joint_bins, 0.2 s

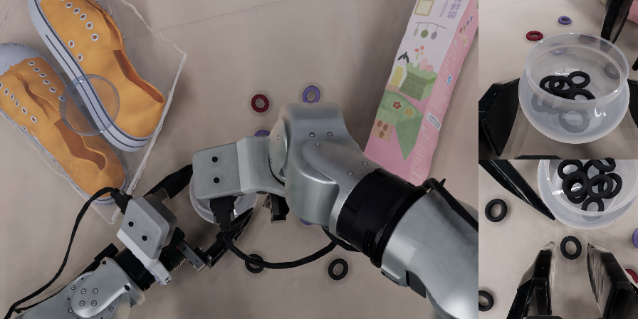R joints -69 -30 72 9 25 37 54, 268 9 28, -11 41 -91, 97 23 -2, 27. L joints -5 56 -54 -13 -39 -12 13, 261 72 24, 77 -56 -31, -59 -81 1, 75. Camera 162 -191 713, 19 33 -93, 13 -94 -31

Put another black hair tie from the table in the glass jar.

133 132 131 136 125 121 125 79 128 128 128 128 128 128 128 187
